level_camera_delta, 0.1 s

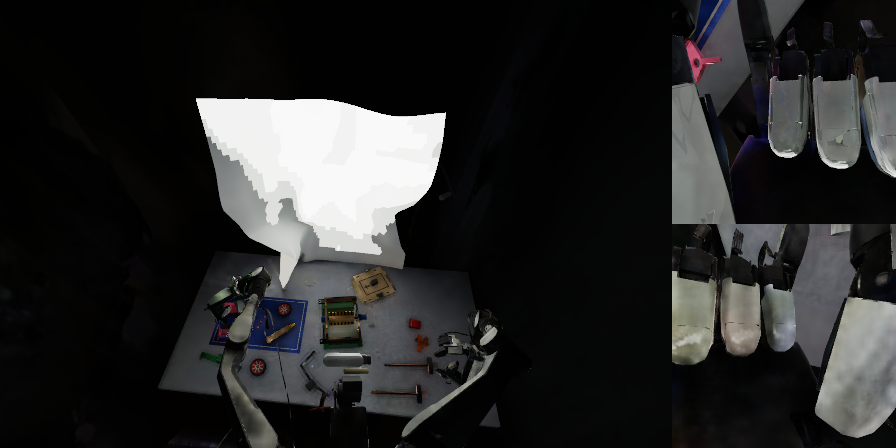R 371 1133 304, -35 86 37, -2 -40 92, 36, tips 43 103 70, 46 41 76, 26 76 6, 41 75 -7, 54 72 -21. L -400 1132 455, -1 100 -2, -100 -1 -7, 29, tips 45 -98 68, 45 -43 70, 25 -71 7, 30 -78 -18, 50 -69 -22. Camera 1209, 0 77 64, 100 -1 0

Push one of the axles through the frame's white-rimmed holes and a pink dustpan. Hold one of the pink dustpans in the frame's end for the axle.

R500515500501500499498t500499500 L500513491499500499498t500501500i500499500
